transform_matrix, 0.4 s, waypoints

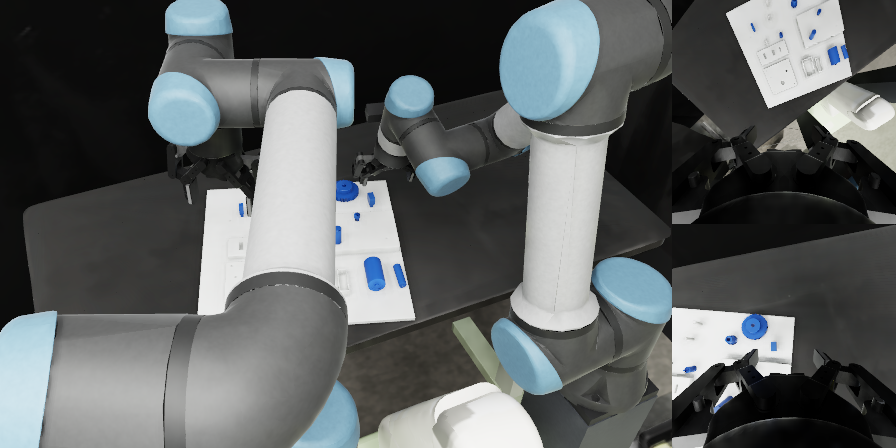R 507 -119 88, 39 -10 -92, -25 -97 0, 85. L 324 252 301, -1 1 -100, -66 -75 0, 85. Camera -441 413 974, 67 -30 -68, -41 -91 0
right matrix: 0.888 -0.250 0.386 0.507 -0.231 -0.968 -0.096 -0.119 0.398 -0.004 -0.917 0.088; gripper: 0.085
left matrix: 0.753 -0.658 -0.009 0.324 -0.658 -0.753 0.013 0.252 -0.015 -0.004 -1.000 0.301; gripper: 0.085

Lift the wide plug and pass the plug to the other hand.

right matrix: 0.883 -0.201 0.424 0.502 -0.181 -0.980 -0.087 -0.095 0.433 0.001 -0.902 0.062
left matrix: 0.753 -0.658 -0.010 0.324 -0.658 -0.753 0.013 0.252 -0.016 -0.003 -1.000 0.301
